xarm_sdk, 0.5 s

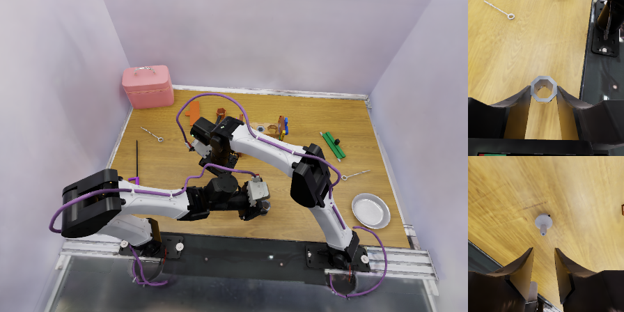R 233 79 89, 7 16 -98, 90 -44 -1, 32. L 124 -53 108, 21 -91 -35, -98 -22 0, 37. Camera -171 36 843, 54 2 -84, 6 -100 2
right.set_servo_cartesian([232.9, 79.3, 89.0, -179.6, -10.0, 63.9])
right.set_gripper_position(314)
left.set_servo_cartesian([124.4, -53.0, 107.9, -179.6, -69.7, -77.7])
left.set_gripper_position(358)

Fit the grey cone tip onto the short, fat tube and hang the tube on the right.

right.set_servo_cartesian([232.9, 82.2, 65.2, -179.6, -9.8, 63.4])
right.set_gripper_position(308)
left.set_gripper_position(0)
